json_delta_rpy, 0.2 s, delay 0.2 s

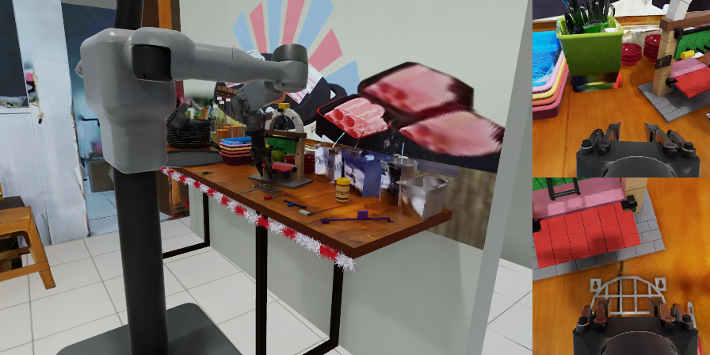R 480 -24 59, 26 1 -97, 4 -100 0, 53. L 427 264 131, 79 -20 -59, -23 -97 2, 37. Camera -308 -1114 399, 57 78 -25, 81 -58 1

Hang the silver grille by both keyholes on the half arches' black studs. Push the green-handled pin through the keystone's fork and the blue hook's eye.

{"right": {"grip": 0.61}, "left": {"position": {"x": -24.4, "y": 19.5, "z": -27.0}, "rotation": {"roll": 0.6, "pitch": -0.2, "yaw": 8.3}}}
